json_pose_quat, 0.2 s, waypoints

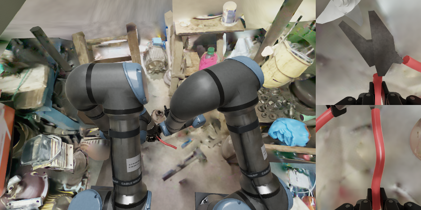R 478 -73 41, -12 13 -98, 94 33 -7, 15. L 380 36 49, -15 -31 -94, 81 -58 6, 14. Camera 42 -27 1102, 48 7 -87, 6 -100 -4
{"right": {"position": [0.478, -0.073, 0.041], "rotation": [0.088, -0.577, -0.812, -0.018], "gripper": 0.015}, "left": {"position": [0.380, 0.036, 0.049], "rotation": [0.105, 0.878, 0.444, -0.141], "gripper": 0.014}}

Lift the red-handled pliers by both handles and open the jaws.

{"right": {"position": [0.481, -0.064, 0.038], "rotation": [0.088, -0.570, -0.817, -0.018], "gripper": 0.000}, "left": {"position": [0.380, 0.044, 0.045], "rotation": [0.105, 0.876, 0.450, -0.141], "gripper": 0.000}}
